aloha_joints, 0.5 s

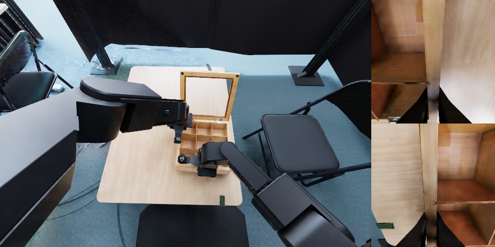R joints -11 6 36 -73 5 52 68, 398 -40 62, 1 4 -100, 100 -7 1, 12. L joints 55 -2 -113 42 -64 -33 32, 584 60 63, 10 -1 -99, 6 100 0, 12. Torso joints 40. Base. Camera 219 27 735, 50 1 -87, 1 -100 -1
[0.954, -0.041, -1.981, 0.728, -1.122, -0.578, 0.557, 0.12, -0.183, 0.103, 0.628, -1.269, 0.092, 0.902, 1.181, 0.12, 0.040, 0.000, 0.000, 0.000]

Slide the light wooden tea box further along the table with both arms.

[0.952, -0.040, -1.976, 0.731, -1.124, -0.573, 0.554, 0.08, -0.178, 0.104, 0.625, -1.271, 0.092, 0.899, 1.187, 0.09, 0.040, 0.000, 0.023, -0.009]
